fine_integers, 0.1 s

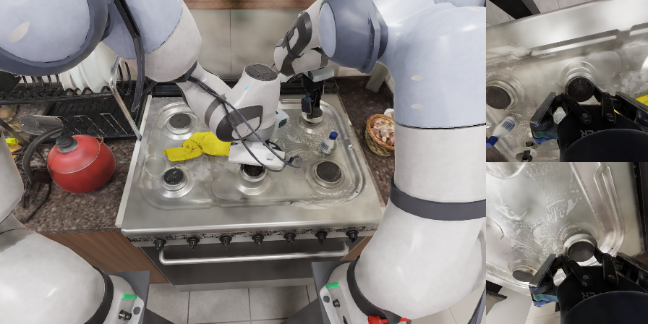R 603 -316 52, -15 -21 -97, 82 -57 0, 63. L 358 -74 54, 0 -1 -100, 17 98 -1, 63. Camera -107 2 719, 59 -5 -80, -6 -100 3
60344,-31618,5247,26594,13869,-3495,6295,35789,-7395,5412,2746,31283,-121,6307

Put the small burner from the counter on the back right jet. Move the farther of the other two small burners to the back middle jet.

60344,-31618,5249,26594,13869,-3495,2321,35503,-7153,5324,2747,31315,-66,2247
